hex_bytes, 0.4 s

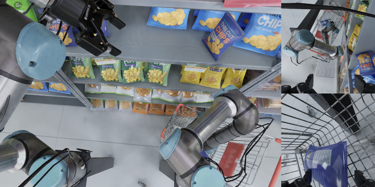R 430 1560 96, 6 86 -51, -46 47 75, 84. L -52 426 279, 69 71 -15, 9 11 99, 80. Camera 840, 0 95 31, 100 0 0

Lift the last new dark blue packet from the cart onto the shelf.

80780390D7F77FD80708A800800800800800800159
